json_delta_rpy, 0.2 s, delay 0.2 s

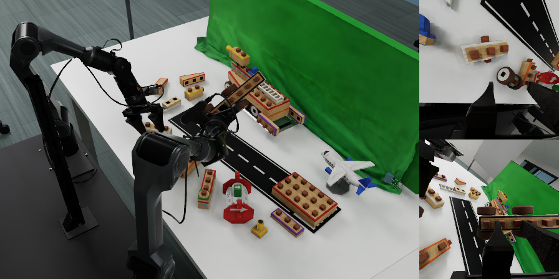R 383 -4 190, 61 76 -22, 65 -32 69, 45. L 237 150 82, 19 -41 -89, 47 -76 45, 72. Camera -192 -832 994, 41 62 -67, 84 -55 0

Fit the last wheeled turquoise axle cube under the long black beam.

{"right": {"position": {"x": 0.0, "y": 0.0, "z": -0.1}, "grip": 0.00}, "left": {"position": {"x": 0.6, "y": -0.8, "z": -3.5}, "rotation": {"roll": -3.7, "pitch": 7.6, "yaw": 12.4}}}
